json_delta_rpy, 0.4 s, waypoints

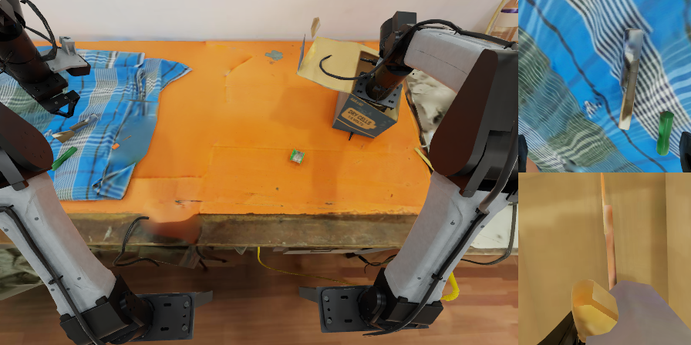R 481 -306 53, 26 -9 -96, -41 -91 -2, 31. L 461 464 124, 9 31 -95, -63 -72 -30, 98. Camera 57 3 567, 41 -3 -91, -4 -100 2

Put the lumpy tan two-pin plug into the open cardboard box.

{"right": {"position": {"x": -2.2, "y": -1.7, "z": -12.5}, "rotation": {"roll": -0.8, "pitch": 0.8, "yaw": 0.0}, "grip": 0.00}, "left": {"position": {"x": -1.1, "y": -0.4, "z": -0.3}, "rotation": {"roll": -0.1, "pitch": 0.1, "yaw": -0.2}}}
